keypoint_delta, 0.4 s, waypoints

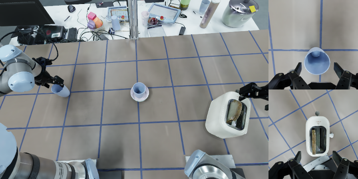R 446 501 157, 5 100 -2, 89 -5 -45, 87. L -521 678 340, 0 100 0, 100 0 4, 88. Camera 799, -5 91 41, 100 5 0

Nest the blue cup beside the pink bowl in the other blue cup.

R500500499496500504504499500 L499528499497499501506501502
